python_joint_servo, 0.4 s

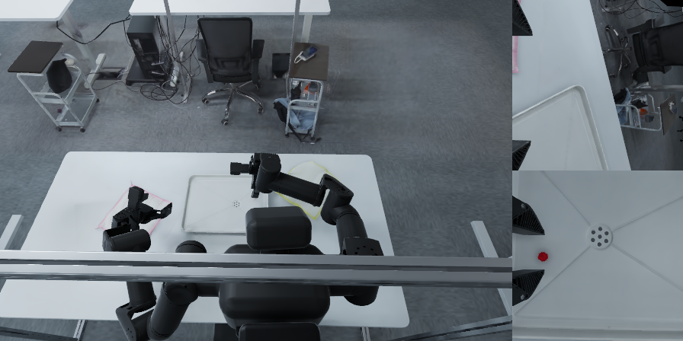R joints -64 -7 75 -85 19 70 82, 470 69 81, -1 17 -98, 100 4 0, 41. L joints 20 24 44 -133 1 55 -63, 378 446 165, 77 -28 -58, -36 -93 -3, 108. Camera -194 29 1246, 55 2 -83, 2 -100 -1
right.servo_j([-1.124, -0.127, 1.302, -1.483, 0.331, 1.221, 1.426])
right.gripper.move(0.041)
left.servo_j([0.357, 0.415, 0.770, -2.322, 0.017, 0.960, -1.104])
left.gripper.move(0.108)

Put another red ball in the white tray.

right.servo_j([-1.136, -0.138, 1.303, -1.493, 0.329, 1.222, 1.436])
right.gripper.move(0.042)
